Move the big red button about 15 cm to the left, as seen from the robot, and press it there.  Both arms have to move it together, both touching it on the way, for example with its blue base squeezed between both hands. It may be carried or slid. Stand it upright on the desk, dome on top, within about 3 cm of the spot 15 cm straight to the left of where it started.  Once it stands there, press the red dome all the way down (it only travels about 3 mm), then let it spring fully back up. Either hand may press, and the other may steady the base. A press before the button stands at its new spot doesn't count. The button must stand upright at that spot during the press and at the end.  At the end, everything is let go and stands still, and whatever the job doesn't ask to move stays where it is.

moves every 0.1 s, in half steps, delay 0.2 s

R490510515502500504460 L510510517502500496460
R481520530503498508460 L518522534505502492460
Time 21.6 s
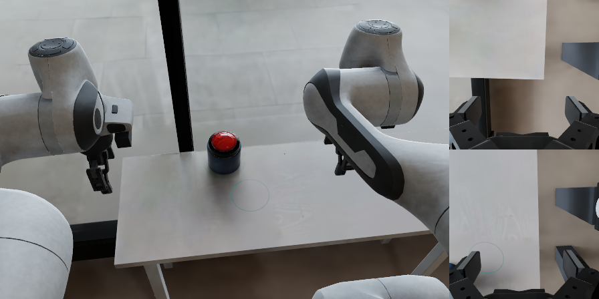C549 R560668392499600499509499400085e573604274 L434666379501600504512504401085e449604258

R461542560504496517460 L537546568508504485460
R451556579506496523467 L547558588508504481469
R446560589507496525477 L552562598510502479479
R446558585507496525486 L552558594510504479489
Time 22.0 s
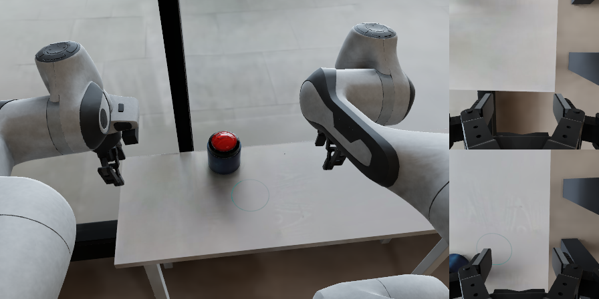C549 R553676402489599502511504401054e573601282 L441674390511599509511508401052e446601266

R445552582507496525500 L552554592513504477500
R446552585508496523500 L550556594511504477500
R446554587508494523500 L550560596510504479500
R444554584507494525500 L552558596510504479500
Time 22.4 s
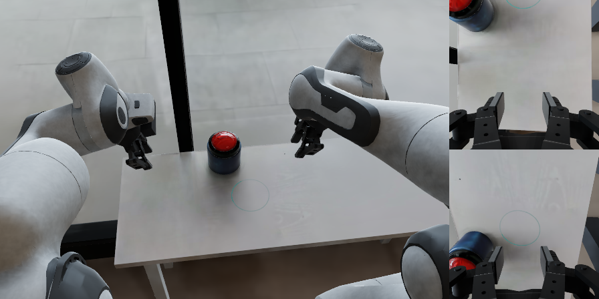C549 R543686417474596506512510401040e573597298 L451685407524596515510513401040e443597282

R446552585507496525500 L552556596512504479500
R448554587507496525500 L550556594512504479500
R446552587507496525500 L550556596510504479500
R446554587509496525500 L552556596511504477500
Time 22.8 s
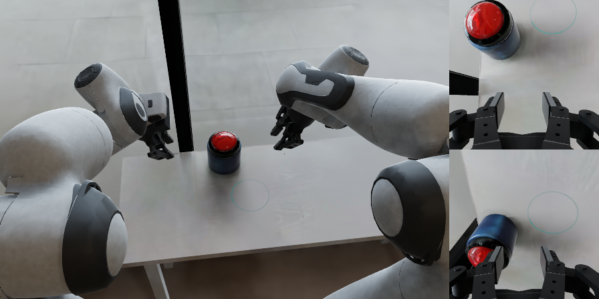C549 R532698435457590510513517402040e569596319 L461697427538590522510519402040e443596304

R454544575508496521500 L543546585510502481500
R461536562506496517500 L535538568510502485500
R476518538503498510500 L524518541505502490500
R488508521503500506500 L514510524503502494500
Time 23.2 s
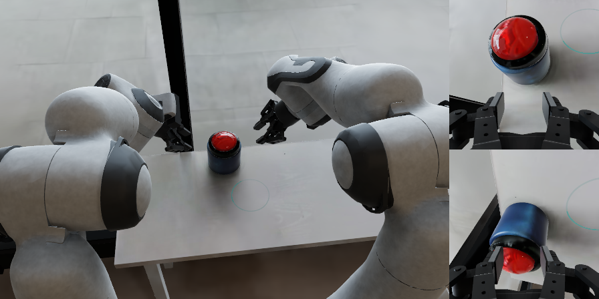C549 R522709450444582513513524404040e562600338 L471709444551582526511524404040e446601325

R497500506 L501502508
hold
hold
hold
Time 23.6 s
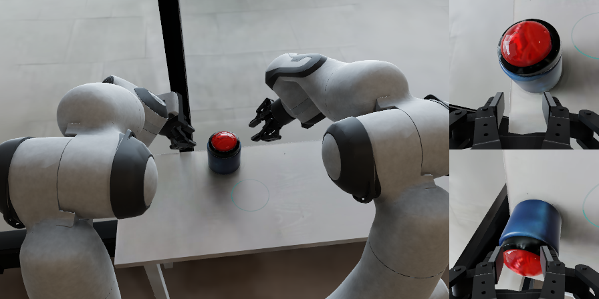C549 R519711454440579514513526404040e560602344 L473711449554580527511526404040e447603331

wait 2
R500530504 L504530504
R499562508 L507562509
R495596510 L511596513
R489600511 L515600514
R481580508 L519580510
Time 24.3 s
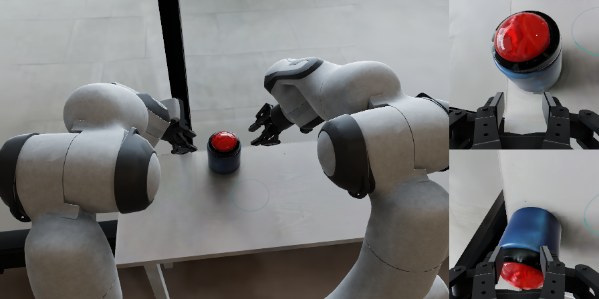C549 R519719455440579514512526404040e559605348 L474719449554580527511525404040e448605335

R479564504 L519562508
R482538502 L517538508
R484524500 L515526506
R490510501 L510512503
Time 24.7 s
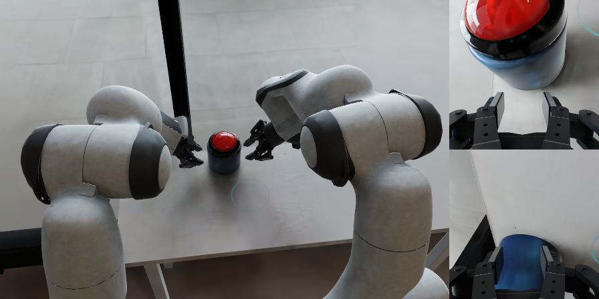C549 R516736455440579514513526404040e555611357 L478735451554580527511525404040e450612345

R494506501 L508504503
R498502502
hold
hold
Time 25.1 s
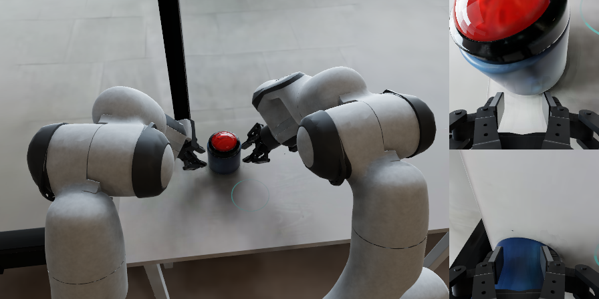C549 R514738455440579514512526404040e554612359 L480738451554579527511526404040e450614347

hold
hold
hold
hold
R492502499 L506500501
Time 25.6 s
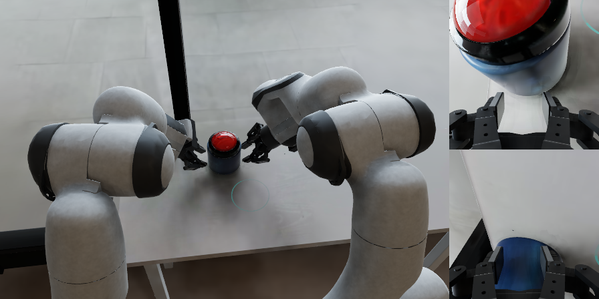C549 R514738455440579514512526404040e554612359 L480738451554580527511526404040e451614347

R484502498 L516500502
R480500498 L518500502
R482496498 L516498504
R478488496 L510490499
R472482495 L504482498
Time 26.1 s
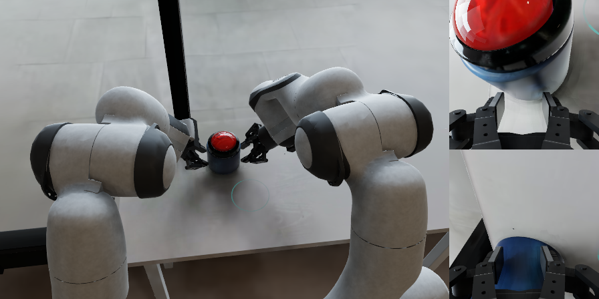C549 R512738456441579515512527404040e553612359 L481738452553580528511526404040e451614347

R445476490 L479478494
R423476486 L455476489
R399484483 L431482484
R391490482 L423486484
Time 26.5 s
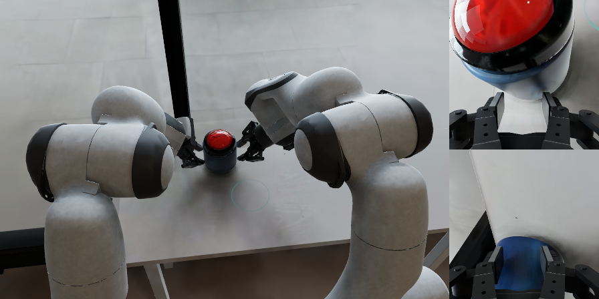C549 R507736455441579515512527404040e552612357 L476736452552580528512526404040e450613345

R391496484 L423492486
R391500484 L423494486
R405504488 L437498489
R419506489 L451500491
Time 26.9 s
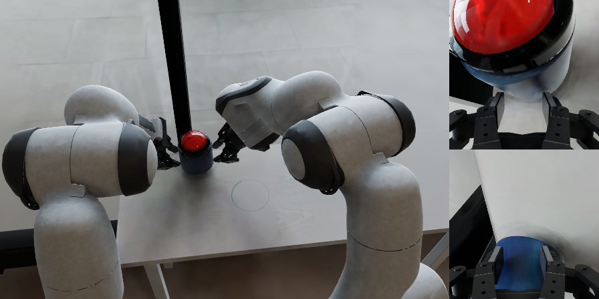C549 R488734453441580515512527404040e546613357 L456735449553580528512526404040e444611344

R447508492 L478504496
R462508494 L496508498
R480508496 L510510499
R486508496 L512510499
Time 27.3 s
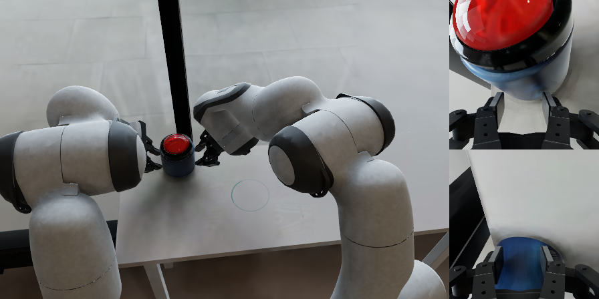C549 R476737451441580515512526404040e541616358 L444736447553580528512526404040e440611344

R494502499 L506504501
R502500498 L500500498
R506500499 L496500498
R510500499 L490500497
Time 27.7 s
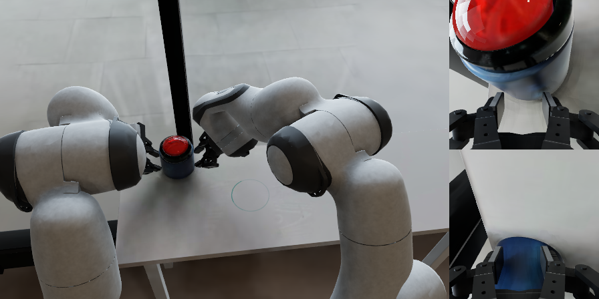C549 R475738451441579514512526404040e541616359 L444738447553580528511526404040e439612345

R508498501 L492500497
R502496498 L496500498
R498496498
hold
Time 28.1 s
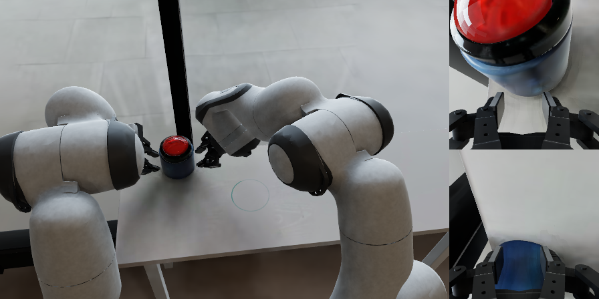C549 R477738451441579514512526404040e542616359 L442738447554580528511526404040e439612345

hold
hold
R515486496 L488480499500498502490
R527474495 L478460498497498506490
R551450492498498500540 L480424496494494519478
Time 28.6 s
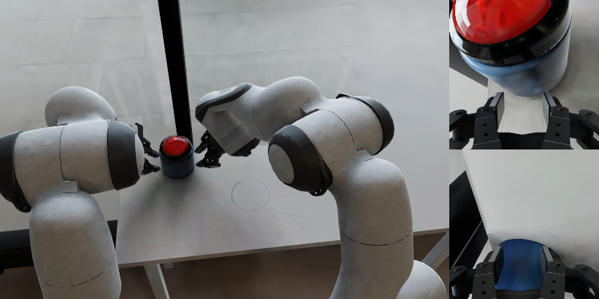C549 R477738451440579514512526404040e542616358 L442738447554580527511526404039e439611344

R565436491498498500540 L493404493489492529485
R574430490498500500540 L518398498488492535473
R572432488500500500534 L526406497486492535484
R568438487500500500525 L538432500486490539485
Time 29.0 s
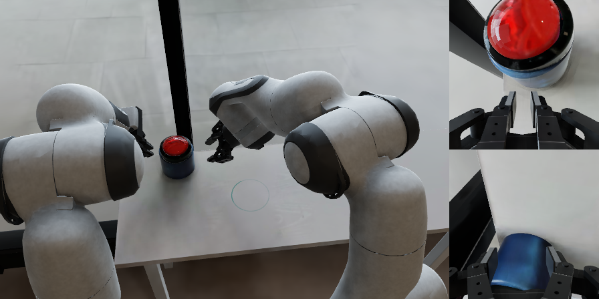C549 R487727450440579514513526404056e548609352 L440721447540588526511523403016e441606335

R568436487498500500516 L556446504485490541494
R560444488498500498507 L568474505488492539500
R549452491 L562492507488494535500
R527476495 L536514506491496523500
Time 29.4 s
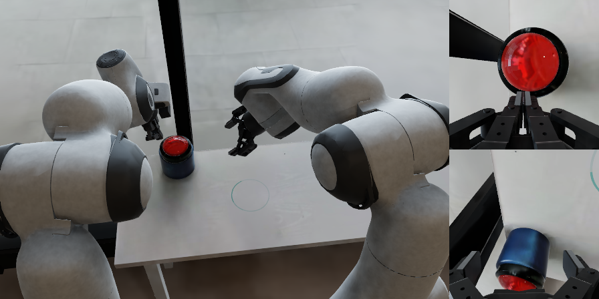C549 R502713448440579514512527404085e556602342 L451707448513597518511517402002e446602327

R515490496 L525524507495496513499
R506500499 L508528503
L502526500
L500518500
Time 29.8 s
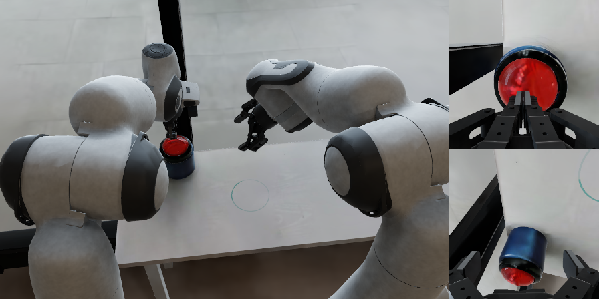C549 R507708447440579514512526404085e559600338 L459710449498599513511513402002e451603331

L500514500
L500510500
L500510500
L500512500
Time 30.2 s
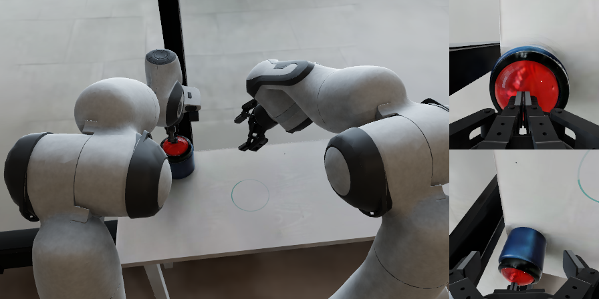C549 R507708447441579514512526404085e560600338 L459714449498599513512513402002e451604332

L500516500
L500516500
L500516500
L500516500
L500516500
L500516500
L500516500
L500516500
L500516500
L500516500
L500516500
L500516500
L500516500
L500516500
L500496500
L500476500
L500444496500500500540
L501418488500500500540
L503412476500500500540
L505420470500500500540
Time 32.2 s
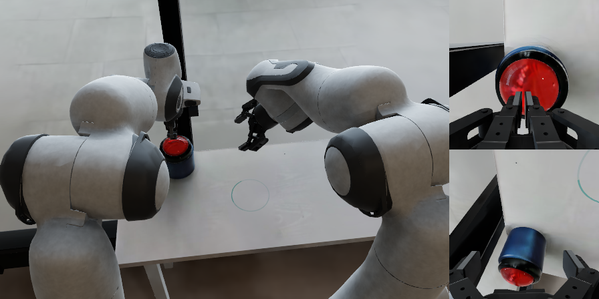C549 R507708447441579514512526404085e560600338 L459707449498599513512514402010e451603330

L505436470500500500540
L503448470500500500540
L502472478498500500540
L502486486500500500533
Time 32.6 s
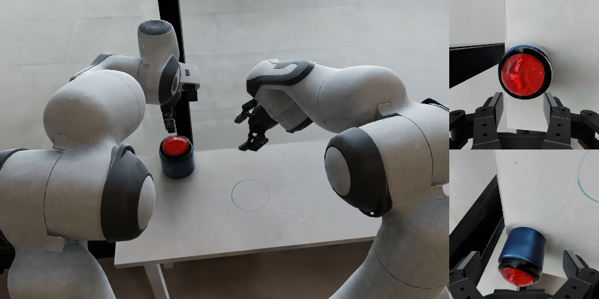C549 R507708447441579514512526404085e560600338 L460690444498599514511514402047e448599320

L502498496500498500524
L502498498500498500515
L502500498500500500505
hold
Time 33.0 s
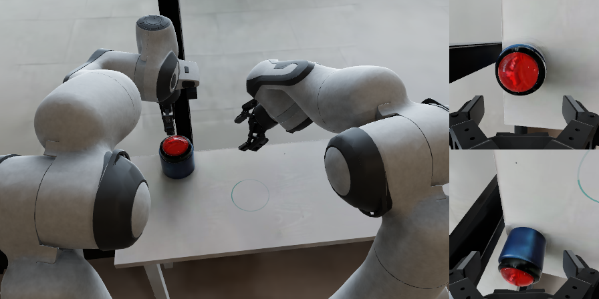C549 R507708447441579514512526404085e560600338 L460688442498599513512513402085e447598317

hold
hold
hold
hold
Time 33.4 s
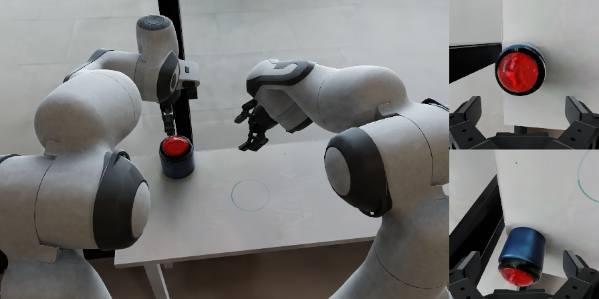C549 R507708447441579514512526404085e560600338 L460688442498599513512513402085e447598317

hold
hold
hold
hold
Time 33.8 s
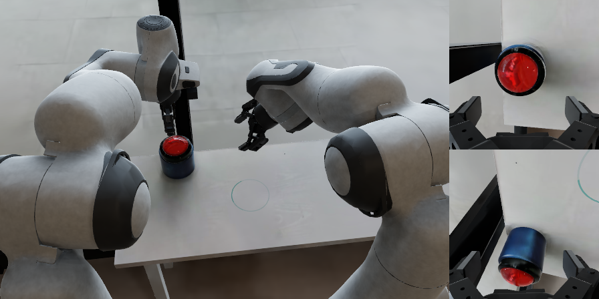C549 R507708447441579514512526404085e560600338 L460688442498599513512513402085e447598317

hold
hold
hold
hold
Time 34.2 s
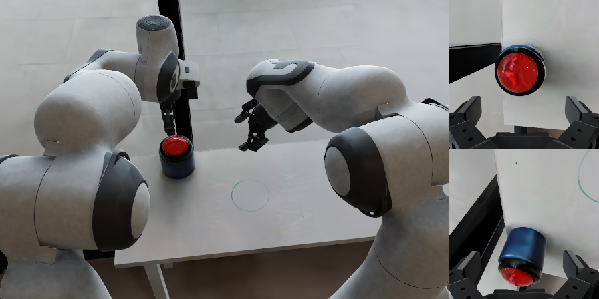C549 R507708447441579514512526404085e560600338 L460688441498599513512513402085e447598317

done
